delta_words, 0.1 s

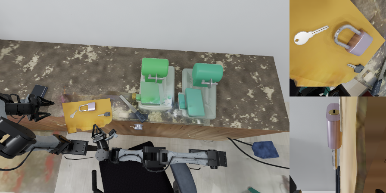R -291 937 140, -40 0 92, 0 100 0, 50. L -511 799 217, 60 77 22, 46 -55 69, 70. Camera 950, 0 94 34, 100 0 0

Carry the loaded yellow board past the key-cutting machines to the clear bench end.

R left 7 down 3 away 13 ccw 1 tipright 1 open 1 L right 0
